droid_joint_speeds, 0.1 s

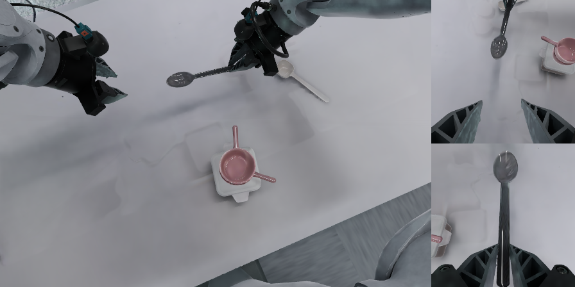R joints 29 -48 -68 -86 75 -8 43, 441 -181 180, 7 58 -81, 99 -12 0, 10. L joints 135 74 -111 -93 -97 6 -42, 440 47 270, 4 -44 -90, -100 -9 0, 41. Camera 127 -11 821, 26 -11 -96, -39 -92 0

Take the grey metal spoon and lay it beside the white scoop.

[-0.02, 0.13, -0.05, 0.00, 0.01, -0.01, -0.03, 1.00, -0.01, -0.01, -0.01, 0.01, 0.00, 0.01, 0.01, 0.49]
